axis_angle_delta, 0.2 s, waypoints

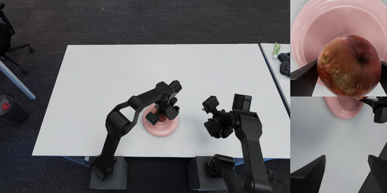R 226 -221 186, 53 33 -78, 60 51 62, 57. L 281 -17 66, -1 1 -100, -73 68 1, 68. Camera -95 46 923, 49 2 -87, 0 -100 -2

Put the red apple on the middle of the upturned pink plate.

right rotation: -0.28 -0.94 0.17 0.1; gripper: 5.8
left position: 0.0 0.1 -0.2; rotation: -0.28 -0.25 -0.93 0.3; gripper: 6.4
